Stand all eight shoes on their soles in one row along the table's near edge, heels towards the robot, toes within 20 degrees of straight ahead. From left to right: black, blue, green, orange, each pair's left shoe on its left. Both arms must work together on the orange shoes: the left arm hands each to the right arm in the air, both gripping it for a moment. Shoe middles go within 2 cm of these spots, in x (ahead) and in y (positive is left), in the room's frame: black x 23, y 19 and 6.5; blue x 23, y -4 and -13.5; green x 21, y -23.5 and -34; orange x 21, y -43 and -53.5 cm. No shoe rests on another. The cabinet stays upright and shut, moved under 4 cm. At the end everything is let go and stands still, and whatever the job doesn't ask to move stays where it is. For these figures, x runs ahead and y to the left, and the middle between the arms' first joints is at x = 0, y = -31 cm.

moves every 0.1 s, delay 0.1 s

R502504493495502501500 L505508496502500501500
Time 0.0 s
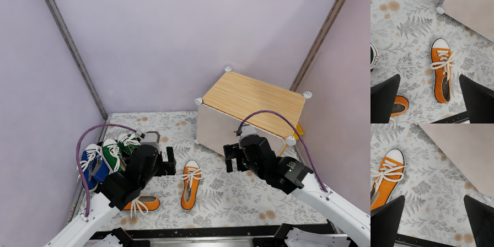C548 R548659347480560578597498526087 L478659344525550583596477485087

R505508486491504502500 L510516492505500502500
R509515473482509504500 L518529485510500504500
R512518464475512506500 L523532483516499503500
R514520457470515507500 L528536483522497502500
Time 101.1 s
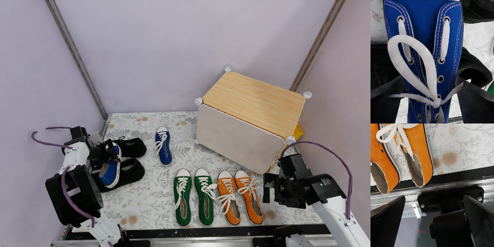C548 R585684313502594533599504484086 L410699363518588544589467530072

L500498503
L499498503
L499498502
L498498502
L499498502
L499498503
L499498502
L499499502
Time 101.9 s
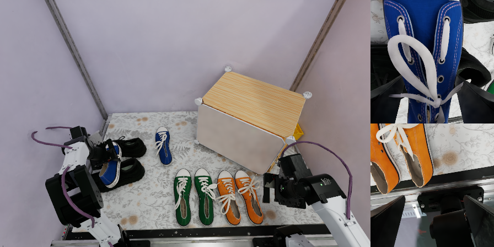C548 R585684313502594533599504484086 L410699363518588544589466530072

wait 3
L498490501
L497479501
L500462498500500501490
L506452492499501501490
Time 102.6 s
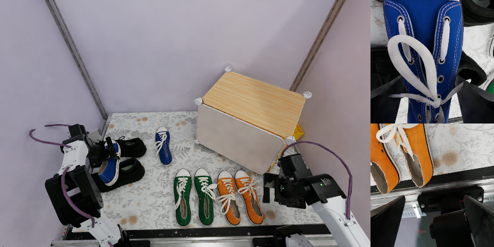C548 R585684313502594533599504484086 L409695365517587547590467529072

L531458474498504504490
L552467459497506507490
L570481448495508510490
L576494442493507511490
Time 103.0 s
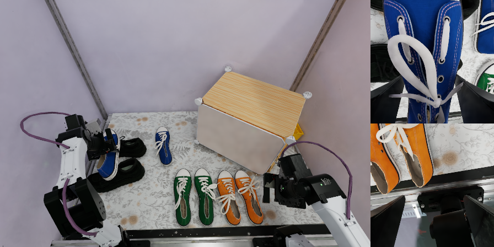C548 R585684313502594533599504484086 L417677363514584553594471521072

L569513442492504512490
L561525446491501514490
L556538450492499516490
L552544455494498517490
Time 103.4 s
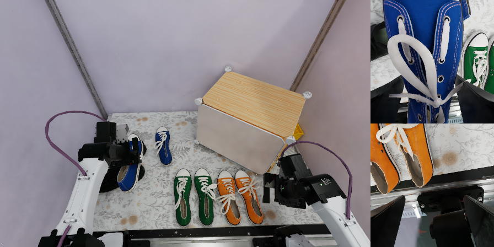C548 R585684313502594533599504484086 L446672348515584553598480504072

L543557463496496517490
L535565472499493517490
L519572487502490515490
L507575498504489513490
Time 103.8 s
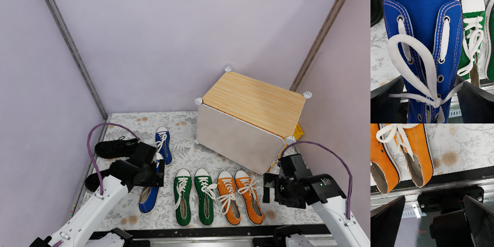C548 R585684313502594533599504484086 L467686332512588546599490492072

L496569509505488510490
L490562514506488509490
L490548515506491507490
L491538513506493506490
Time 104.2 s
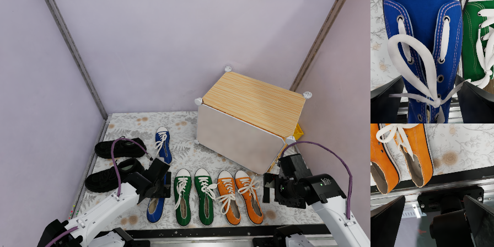C548 R585684313502594533599504484086 L469704330505589546600495498072

L490527511505494506490
L489521508504495507490
L486518505502495508490
L484518502501495509490
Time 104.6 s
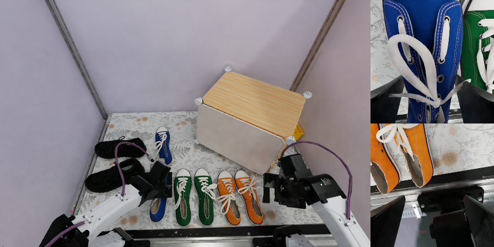C548 R585684313502594533599504484086 L471707332507586550600493499072

L483519500500495510490
L483519500500495510490
L483517499499495510490
L487510500500496507490
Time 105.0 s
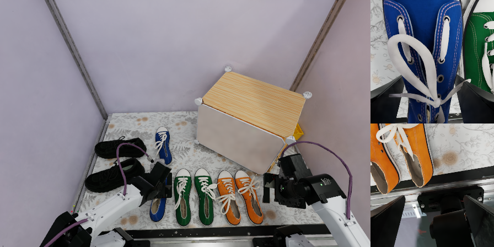C548 R585684313502594533599504484086 L469710332503587549600496500072

L492502503502497504490
L496499503502498502490
L498499502
hold
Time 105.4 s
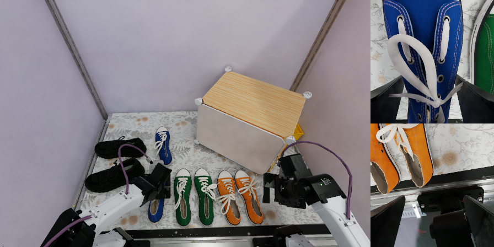C548 R585684313502594533599504484086 L467712333498587550600501503072

hold
hold
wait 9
L508507500500501500490
L516513501501501499490
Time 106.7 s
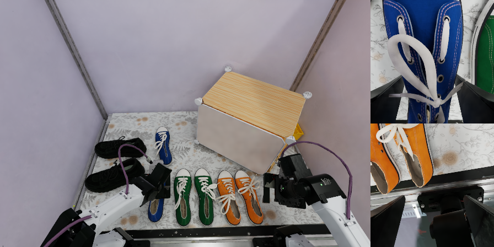C548 R585684313502594533599504484086 L467712333497586550600501504072

L516519501
L512520504
L504515505502498499490
L500510504502498499490
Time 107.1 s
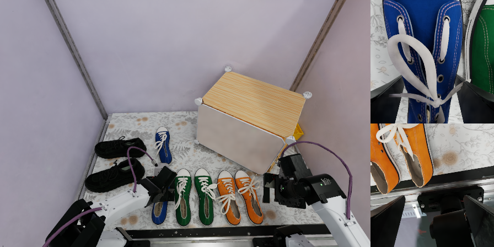C548 R585684313502594533599504484086 L471718331499588548600501501072

L500506505503498499490
L499505504503498499490
L498506503
L498506503
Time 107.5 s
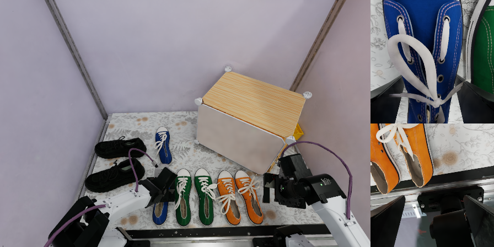C548 R585684313502594533599504484086 L471720332499587548600500501072

L498505503502499501514
L498504503502499501514
L498504503502499501513
L496505500
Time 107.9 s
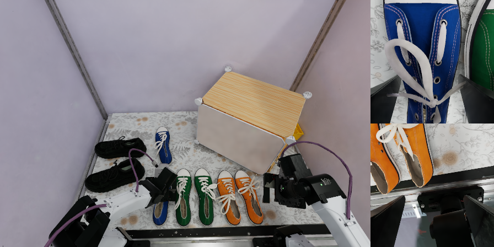C548 R585684313502594533599504484086 L472720333500587550600500502084

L495506498
L495506496
L495506496
L496493497498493501500
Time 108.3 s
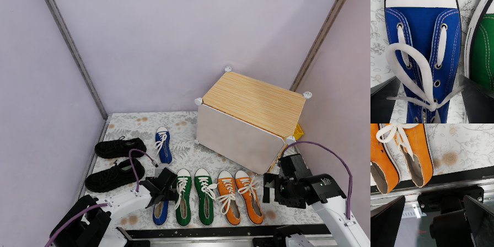C548 R585684313502594533599504484086 L471720333499586551600500502085

L497480498499487501500
L496458499500475501500
L497437503501466501500
L485421509503455501500
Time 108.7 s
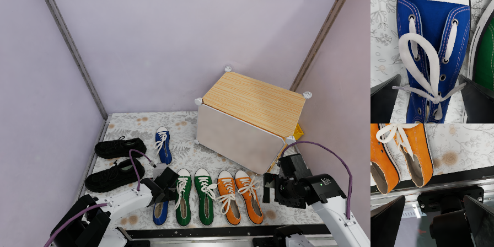C548 R585684313502594533599504484086 L471716333491587549599502514085

L467417508501447502500
L443426506498444505500
L426436506495444507500
L414451507494444508500
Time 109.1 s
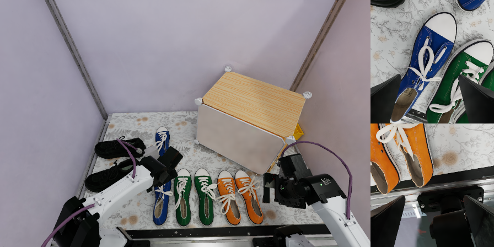C548 R585684313502594533599504484086 L467692341473585546582495557085

L412460508494444507500
L411478510495444506500
L413492513495445505500
L421506512496450504500
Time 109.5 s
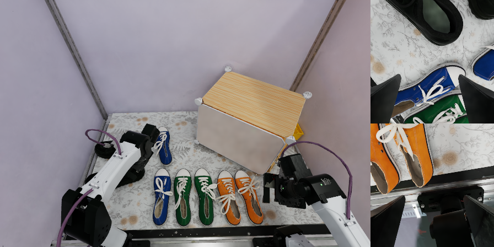C548 R585684313502594533599504484086 L441682348450584520536499593085

L430511513497454504500
L445512511499462503500
L455510510500468503500
L467505505501477503500
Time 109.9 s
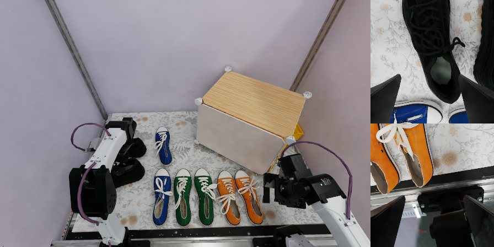C548 R585684313502594533599504484086 L420689353445583493490502600085

L475500502500483502500
L484494498500489502500
L490490498500494502500
L494489495499496501500
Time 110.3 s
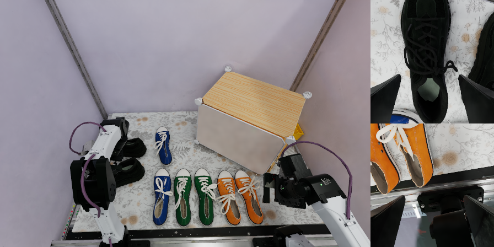C548 R585684313502594533599504484086 L413693356446583485474500597085

L495489494498498501500
L495489494498498501500
L495489494497499501500
L496491494497499501500
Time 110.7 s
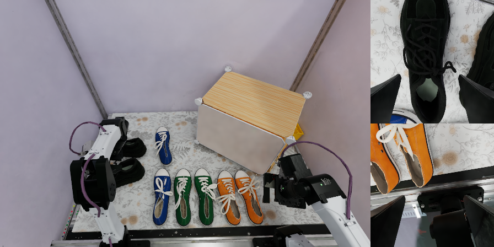C548 R585684313502594533599504484086 L413692356446583485472499596085

L497494493497499501500
L499498493497500501500
L499500496
hold
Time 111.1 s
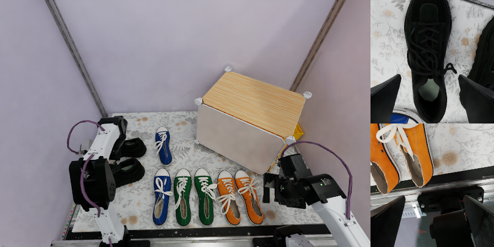C548 R585684313502594533599504484086 L412690355446582483472501596085

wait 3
L502512501503499493500
L504524501505498487500
L505537501506498483500
L509545501507500481500
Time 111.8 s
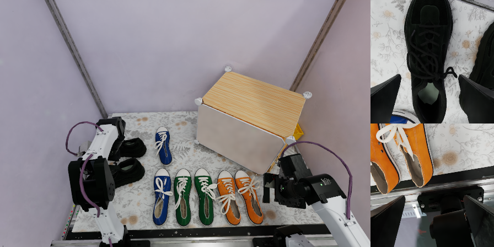C548 R585684313502594533599504484086 L410694354448584481469502595085

L511541505508502485500
L511535508508503489500
L510527510508503493500
L509524509506503494500
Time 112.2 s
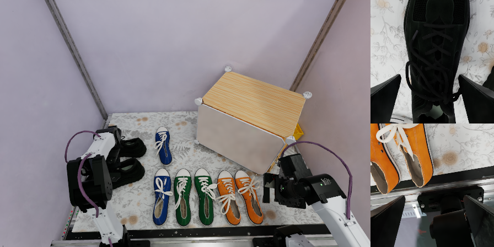C548 R585684313502594533599504484086 L410706352458589481467504594085

L508516505504502496500
L507510502502502496500
L507507500501501496500
L507507498501501496500
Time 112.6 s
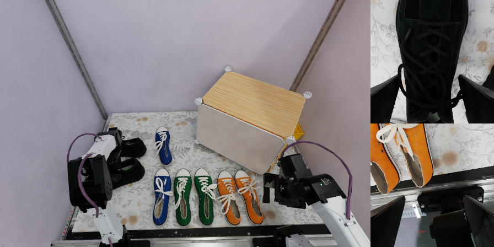C548 R585684313502594533599504484086 L411709353458589484468502595085

L507507498500501496500
L507507498500501496500
L507506498500501496500
L507506499501501496500
L506506499501501497500
L505504499501501497500
L503501501
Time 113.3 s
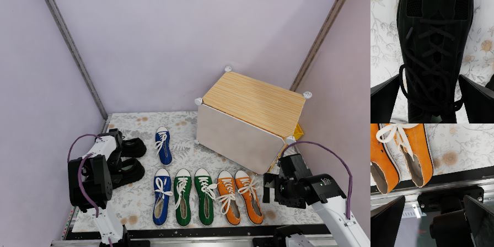C548 R585684313502594533599504484086 L412711352460590484468502595085

L502498501
L501498501501501500460
L500497500500501500460
L500497499500501501460
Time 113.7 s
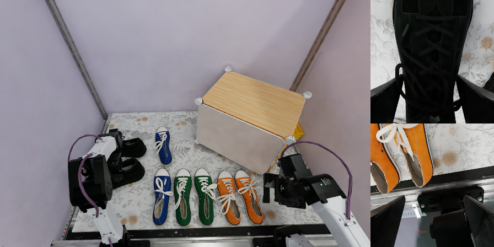C548 R585684313502594533599504484086 L412711353461591486468502595077

L500497499500501501460
L500497499500501501460
L500497499
L499498499
